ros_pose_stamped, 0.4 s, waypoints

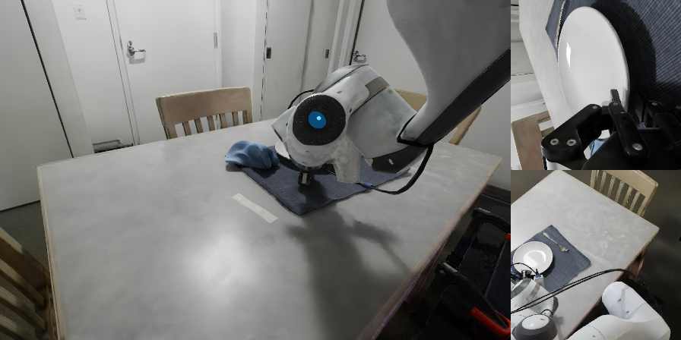R 551 19 26, 51 -65 -57, -36 44 -82, 23. Camera 190 518 312, 66 -59 -47, -64 -76 5
pose: {position: {x: 0.5511, y: 0.0189, z: 0.0263}, orientation: {x: -0.292, y: 0.836, z: -0.441, w: 0.148}}
gripper: {position: 0.0225}

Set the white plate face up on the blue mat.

pose: {position: {x: 0.5307, y: 0.0418, z: 0.0485}, orientation: {x: -0.290, y: 0.838, z: -0.437, w: 0.148}}
gripper: {position: 0.0232}
